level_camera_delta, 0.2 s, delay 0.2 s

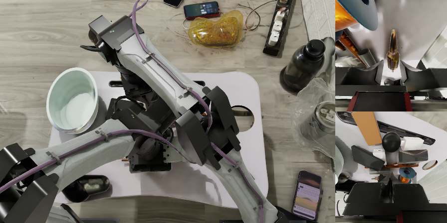R -88 744 341, 11 99 10, 97 -13 22, 0. L -104 813 203, 13 99 2, 2 2 -100, 50. Camera 833, -4 92 38, 100 5 0

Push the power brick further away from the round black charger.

R503495506505501498500 L500502496498500500499
